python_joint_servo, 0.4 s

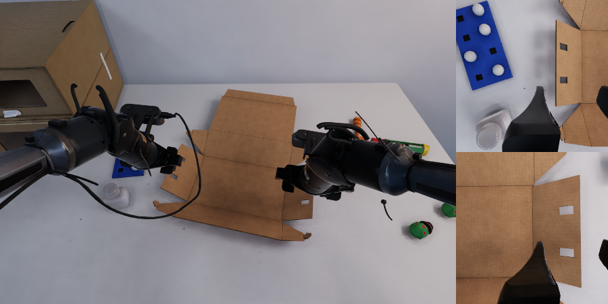R joints 33 95 -63 -20 44 61, 338 -136 75, 36 -8 -93, -24 -97 -1, 60. L joints -21 94 -65 4 38 -7, 387 188 107, 43 -10 -90, -23 -97 0, 61. Camera 10 31 575, 65 1 -76, -1 -100 -1
right.servo_j([0.568, 1.659, -1.105, -0.347, 0.770, 1.058])
right.gripper.move(0.060)
left.servo_j([-0.358, 1.640, -1.140, 0.075, 0.657, -0.114])
left.gripper.move(0.061)

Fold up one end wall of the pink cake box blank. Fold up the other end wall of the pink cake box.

right.servo_j([0.568, 1.660, -1.110, -0.347, 0.777, 1.058])
left.servo_j([-0.387, 1.758, -1.236, 0.089, 0.683, -0.150])
left.gripper.move(0.060)
